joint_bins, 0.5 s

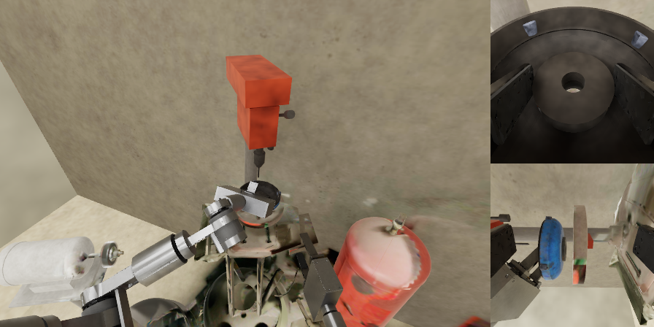R joints 86 -90 -106 -89 52 -8 37, 489 -181 1057, 98 17 0, 0 -1 -100, 94. L joints -119 -107 151 -82 16 69 -42, 657 -50 1110, 72 -36 -59, -44 -90 1, 61. Torso joints 400. Base. Camera 56 -2 1692, 81 0 -59, 0 -100 0

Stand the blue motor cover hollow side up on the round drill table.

128 128 128 128 128 128 128 255 126 128 126 133 127 124 128 122 128 128 128 128
